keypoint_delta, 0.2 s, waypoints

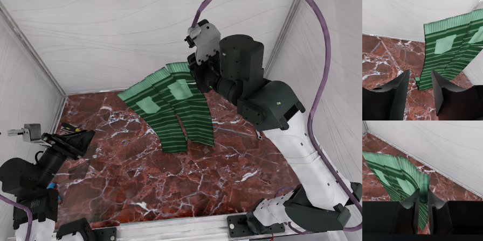R 32 372 427, -49 23 84, 81 -22 54, 12. L -306 535 330, 35 -9 93, 80 -49 -35, 34. Camera 854, -1 82 57, 100 1 0

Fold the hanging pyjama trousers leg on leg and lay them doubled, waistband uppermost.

R500500500510497506490503494 L498509495481516515475531501
